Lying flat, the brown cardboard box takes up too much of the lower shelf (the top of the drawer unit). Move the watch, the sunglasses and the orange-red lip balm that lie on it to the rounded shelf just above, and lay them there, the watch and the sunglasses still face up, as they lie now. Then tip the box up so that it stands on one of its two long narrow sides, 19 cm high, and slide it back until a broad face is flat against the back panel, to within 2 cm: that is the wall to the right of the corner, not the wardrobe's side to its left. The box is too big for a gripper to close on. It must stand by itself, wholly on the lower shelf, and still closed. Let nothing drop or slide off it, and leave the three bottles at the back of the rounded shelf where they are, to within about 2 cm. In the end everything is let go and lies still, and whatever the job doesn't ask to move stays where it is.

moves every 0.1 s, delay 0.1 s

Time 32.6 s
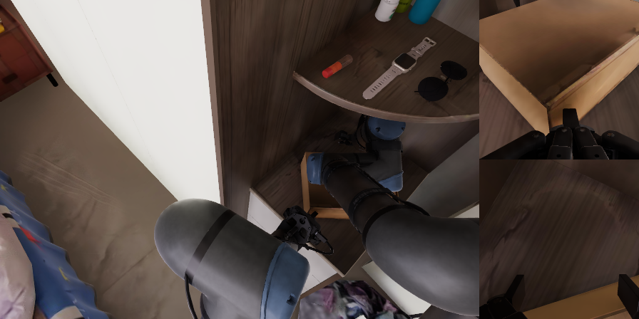C562 R600732385514593533592500461087 L559734333560554559570500429000

R512500481500525500500 L475500522503500498500
R509500483500521500500 L480500520
R507500484500518500500 L484501518502500499500
R505500487500514500500 L488501514
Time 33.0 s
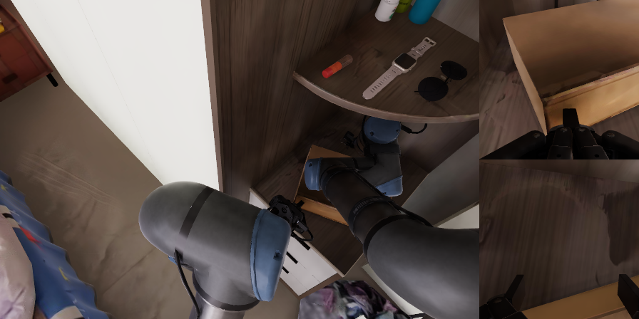C562 R603732379523593528577500437087 L551734340561551560570500429000

R504499488500513500500 L491500512501500499500
R502500493499507500500 L495500507
R501500496 L498500504
hold
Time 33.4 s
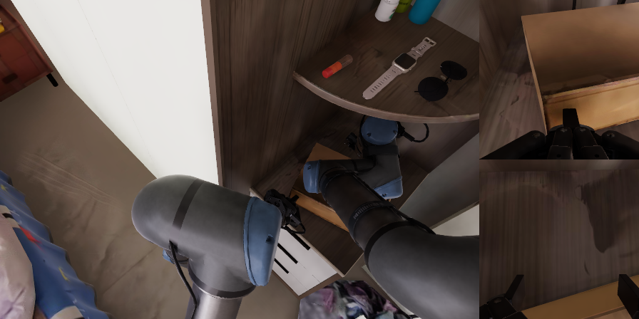C562 R604732376526593525570500429087 L549734343562550561570500429000

hold
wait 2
L489503492493500504500
L479506483486501509500
R492499492 L462502468480500513500
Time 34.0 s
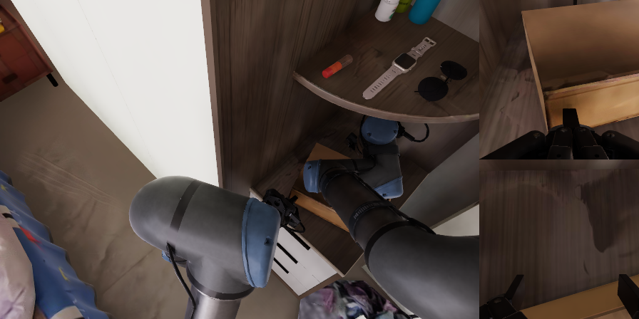C562 R604732376526593525570500429087 L545736341559558556570498429000

R484498484 L453498459478500515500
R476497475 L445489455479498514500
R475497473 L444483457483496512500
R474497472 L444475464489493509500
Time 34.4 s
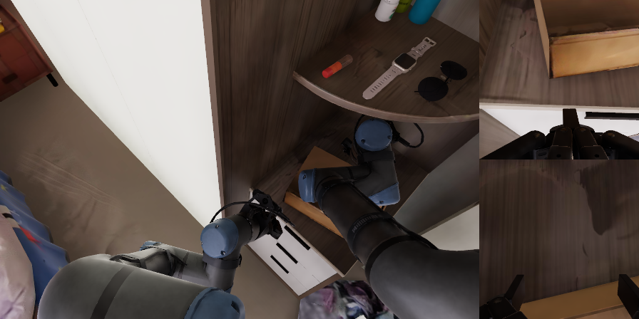C562 R597731368525593525570500429087 L526733326546580539572492431000

R473497472 L444470469493491508500
R474498473500500501500 L442466482497488507500
R474499474 L440465490499485506500
R476499475 L438472507498481502500
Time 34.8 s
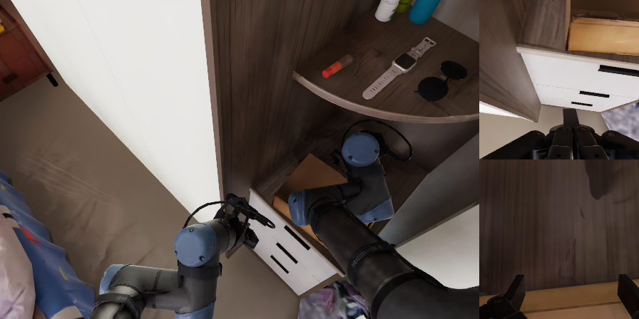C562 R588730359525594525570500429087 L505721318532586539582495443000

R477500476 L437478517496479498500
R481497479 L437484528495479495500
R482496481499500501500 L437485530496479493500
R489485489 L437488530497480492500
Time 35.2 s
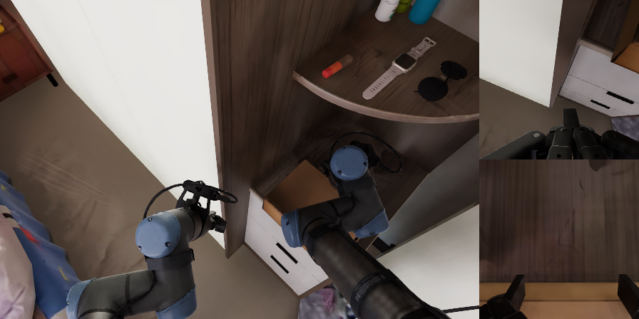C562 R580730351525594525570500429087 L482714327525587542594489467000

R495476495 L437489529497479491500
R489472490501500499500 L436490526497481491515
R479476479502500498500 L435491525498481490515
R465487465502500498500 L432491521500481490528
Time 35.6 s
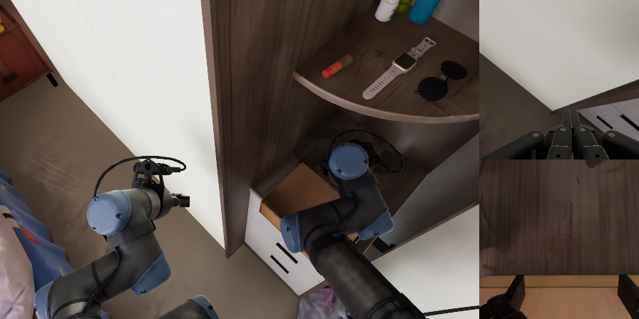C562 R575721346525594525570500429087 L459710337524586545597477492014

R459495459 L431492518501481490516
R453500453501500499500 L430492513501482490528
R452499452 L431493511502483490516
R451499451502500499494 L431494507502483490528
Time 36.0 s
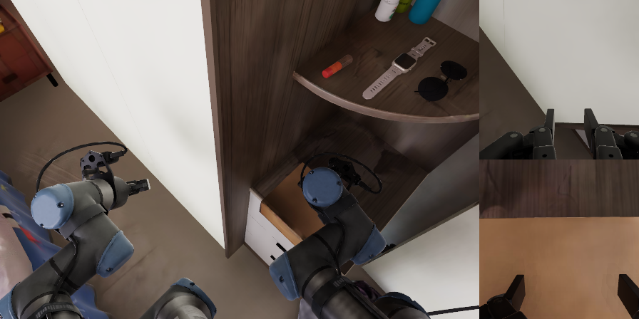C562 R559720330527593526570500429087 L433708343524582552592464514043

R452500452502500499494 L430495504503483491516
R455507455504500497489 L429495498504484492528
R459513459505500496494 L429495495505484492516
R471524471507500493489 L429495490505484492529
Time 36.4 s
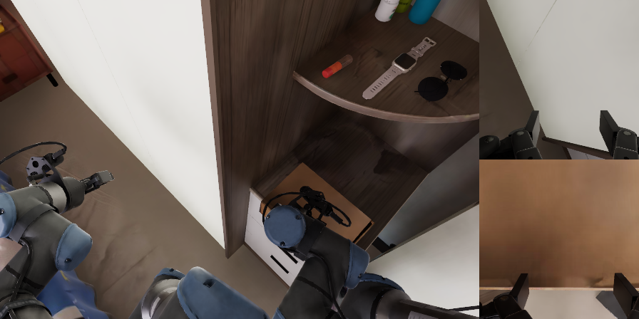C562 R542722313530591529570500429075 L407706343521577560583453531072

R481531481508500492494 L429496488505484492516
R494543493512500487494 L437497485505486494514
R498549499516500485500 L444498485504487494500
R502543502515500486500 L460498487503491496500
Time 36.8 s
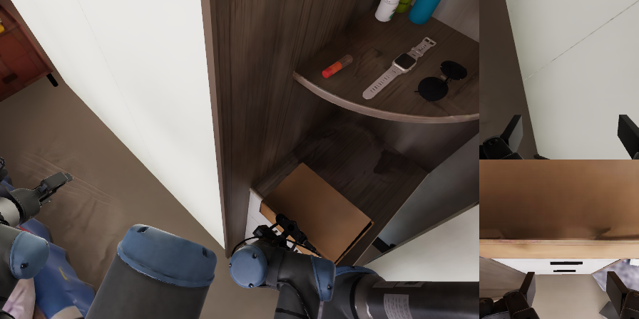C562 R538734309540583539570500429069 L386705339516572567573445541088

R502533502512500490500 L471499490502493497500
R501516501506500495500 L487499495502497499500
R500507501502500497500 L494500498
hold
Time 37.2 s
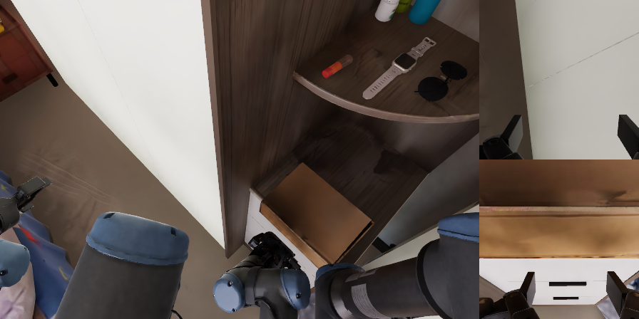C562 R538745309550572549570500429069 L376704336513570571567441545088

hold
hold
hold
R501512501505500496500
R502523502510500492500
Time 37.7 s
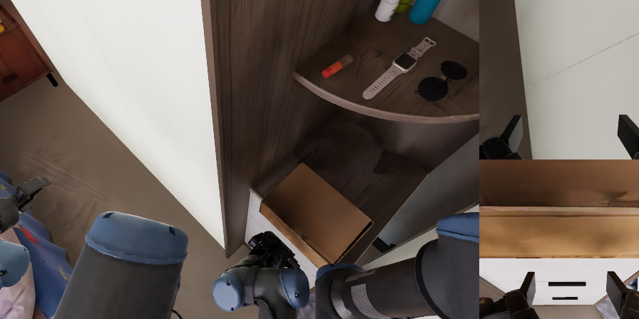C562 R538745309550571549570500429069 L376704336513569571567441545088

R508532507514500487500
R512531512515500485500
R518520518511500488500
R520509520508500492500
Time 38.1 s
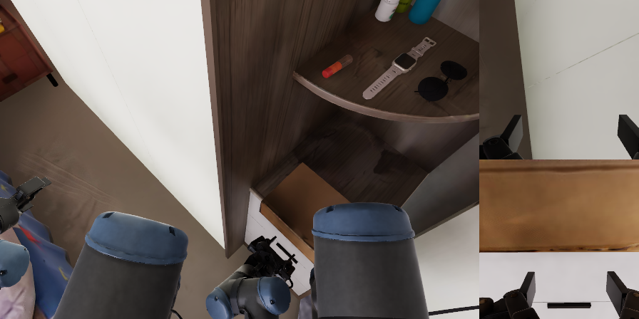C562 R542756313561551560570500429069 L376704336513569571567441545088

R517494517503500497500
R512487511
R506478507
R506475505
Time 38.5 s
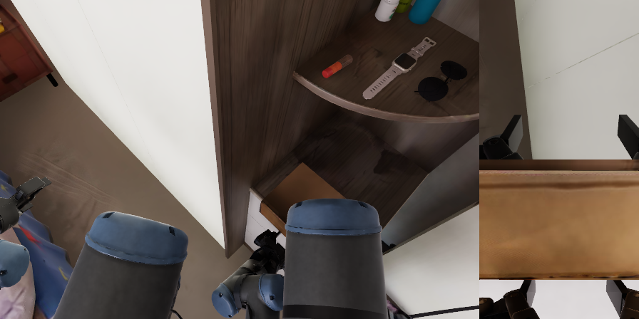C562 R547752318563548561570500429069 L376704336513569571567441545088

R508473508
R511473512
R519478521
R526484526
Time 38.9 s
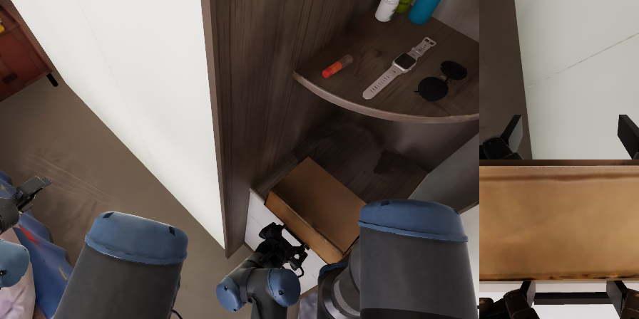C562 R551743322562548561570500429069 L376704336513569571567441545088

R534491533
R537494536
R541497540
R542498541
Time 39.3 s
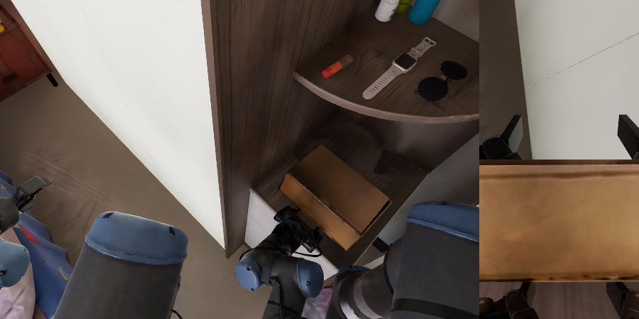C562 R563740335562549561570500429069 L376704336513569571567441545088

R542498540
R541498539
R539499537
R538499537
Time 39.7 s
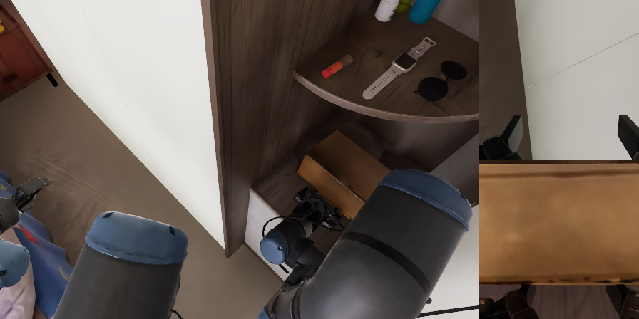C562 R578740349562549561570500429069 L376704336513569571567441545088

R536499535
R536498534
R531492530
R528485528501500499500
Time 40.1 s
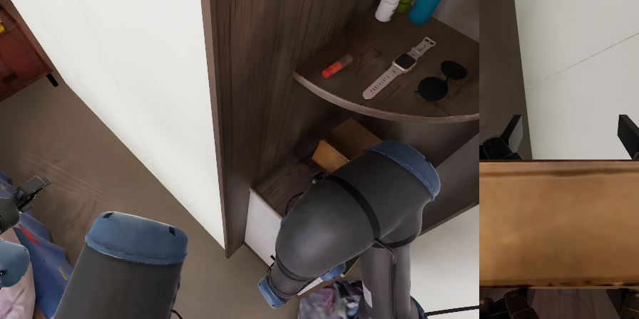C562 R591739362562548561570500429069 L376704336513569571567441545088

R522477522
R519473519
R515468514
R513467513
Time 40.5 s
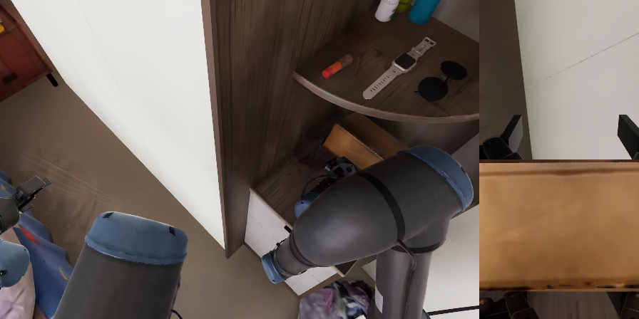C562 R599730369563547562570500429069 L376704336513569571567441545088

R513467513
R514469514
R515475515
R516480516
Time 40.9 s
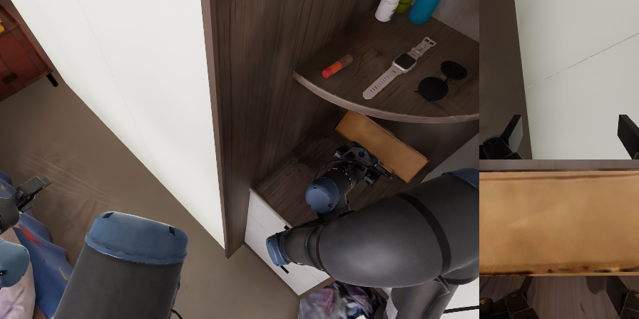C562 R604718374563547562570500429069 L376704336513569571567441545088

R517487516
R517489516
R516493516
R515496516
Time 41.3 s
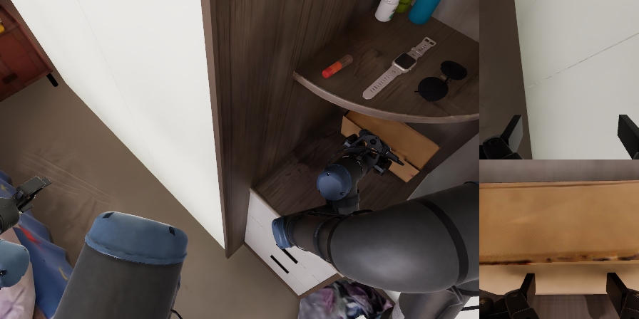C562 R610714380563547562570500429069 L376704336513569571567441545088

R514498514
R513499512
R508500507
R503500503
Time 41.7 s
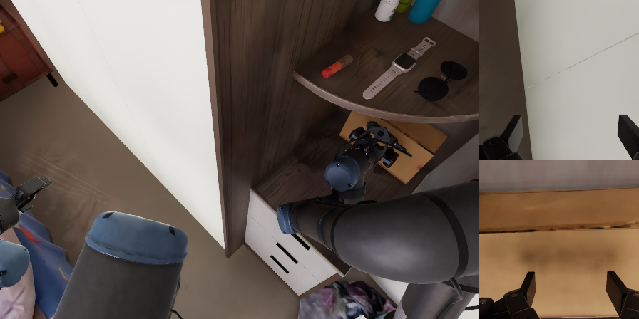C562 R615714385563547562570500429069 L376704336513569571567441545088

hold
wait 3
R492498492499500501500
R484496484498500502500
R469493468496500505500
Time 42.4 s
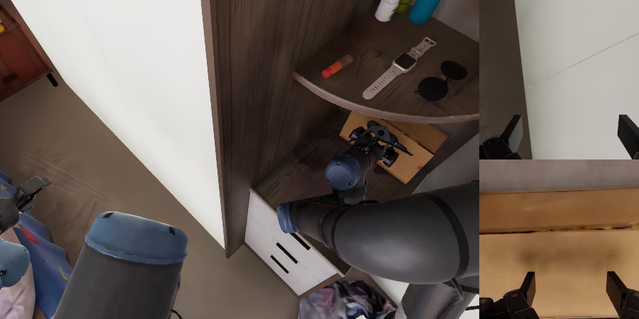C562 R612713382562549561570500429069 L376704336513569571567441545088

R460491459494500506500
R457489456493500507500
R460490459494500506500
R471493470496500505500
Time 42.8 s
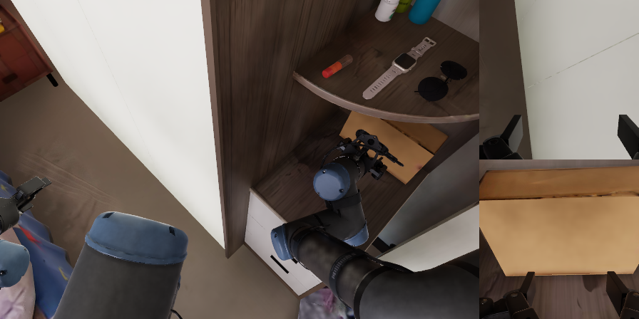C562 R597710368558558557570500429069 L376704336513569571567441545088

R478496478497500503500
R490499490
R495500495
hold
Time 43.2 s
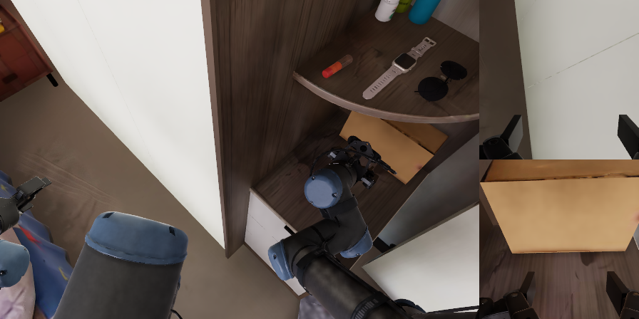C562 R592708362556561555570500429069 L376704336513569571567441545088

hold
hold
hold
hold
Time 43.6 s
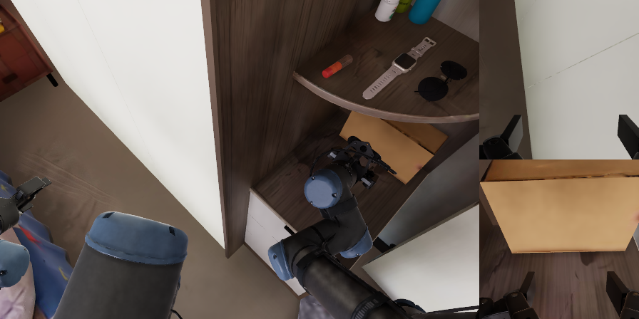C562 R592708362556561555570500429069 L376704336513569571567441545088

hold
hold
hold
hold
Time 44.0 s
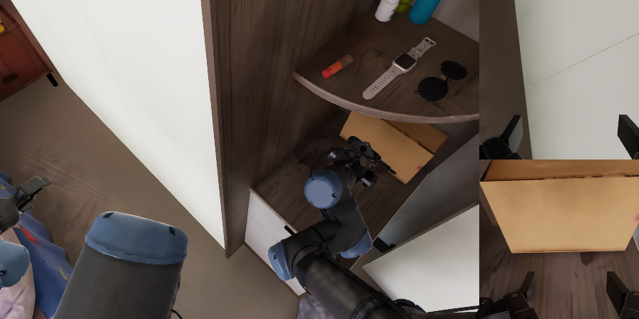C562 R592708362556561555570500429069 L376704336513569571567441545088

hold
hold
hold
hold
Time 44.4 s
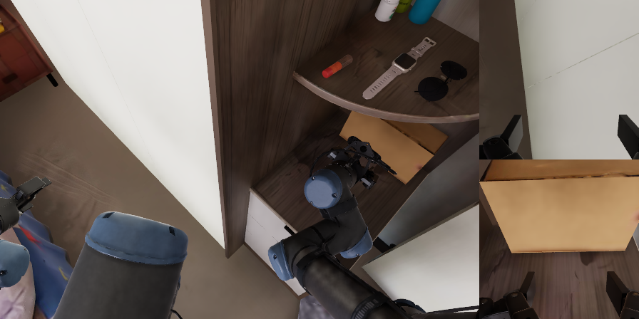C562 R592708362556561555570500429069 L376704336513569571567441545088

done
